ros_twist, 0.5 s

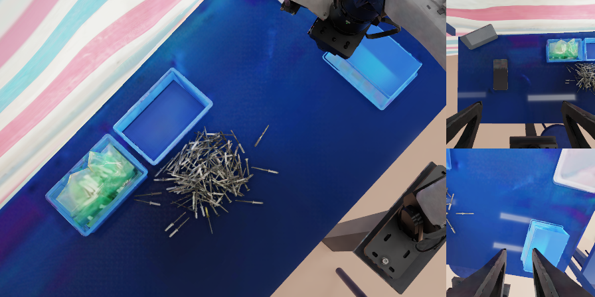R 301 -323 160, 12 3 -99, 20 -98 0, 28. L 273 274 318, 48 0 -88, -2 -100 -1, 90. Camera 196 29 959, 13 -14 -98, -73 -68 0

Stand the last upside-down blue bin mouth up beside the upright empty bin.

right_twist: {linear: {x: -0.062, y: -0.099, z: -0.024}, angular: {x: 0.24, y: 0.17, z: -0.19}}
right_gripper: {position: 0.029}
left_twist: {linear: {x: 0.000, y: 0.000, z: 0.000}, angular: {x: 0.00, y: 0.00, z: 0.00}}
left_gripper: {position: 0.090}
